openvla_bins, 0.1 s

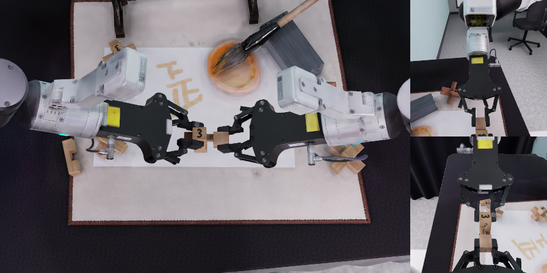R 33 4 702, -90 14 42, 0 -95 31, 18. L -18 -2 683, 85 17 50, 0 95 -31, 18. Camera 860, -2 -31 -95

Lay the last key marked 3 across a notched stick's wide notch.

128 128 128 128 128 128 0 128 127 128 128 128 128 0
